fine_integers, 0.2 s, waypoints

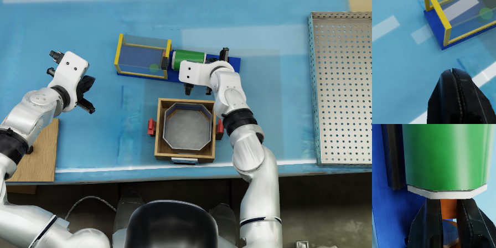R 462 -39 44, 58 20 -79, 81 -3 59, 12. L 362 224 132, 62 -31 -72, -45 -89 -1, 0. Camera 81 -17 955, 24 2 -97, 10 -99 0
46170,-3868,4382,18848,19585,8358,1198,36201,22406,13226,26905,-6400,10920,0

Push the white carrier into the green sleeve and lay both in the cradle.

46013,-4086,4080,18910,19615,8196,0,36206,22396,13227,26917,-6409,10909,0
